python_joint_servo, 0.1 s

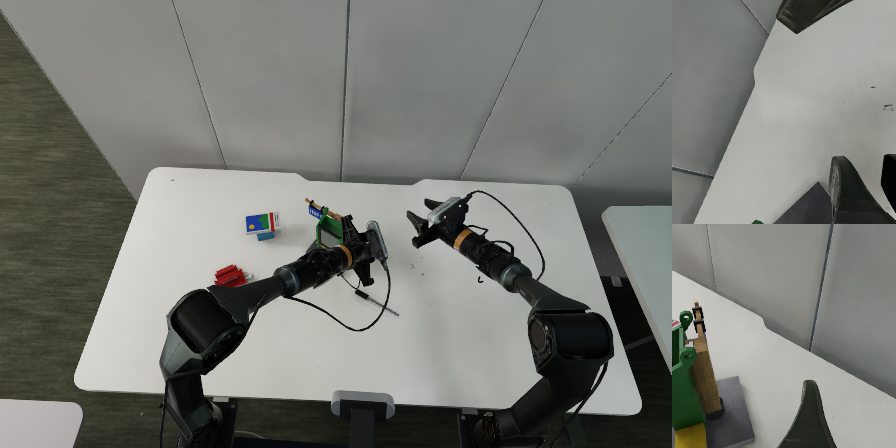R joints 5 102 -55 -59 -38 36, 468 -154 244, 75 59 -31, 63 -78 5, 50. L joints -42 106 -66 20 -2 17, 387 -41 210, 61 -56 -56, -79 -36 -49, 20. Camera -80 48 1042, 53 0 -85, 4 -100 3
right.servo_j([0.090, 1.773, -0.964, -1.022, -0.658, 0.623])
right.gripper.move(0.050)
left.servo_j([-0.728, 1.854, -1.156, 0.344, -0.036, 0.300])
left.gripper.move(0.020)

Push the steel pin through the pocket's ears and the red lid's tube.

right.servo_j([0.088, 1.773, -0.963, -1.016, -0.657, 0.617])
left.servo_j([-0.793, 1.933, -1.263, 0.278, 0.172, 0.475])
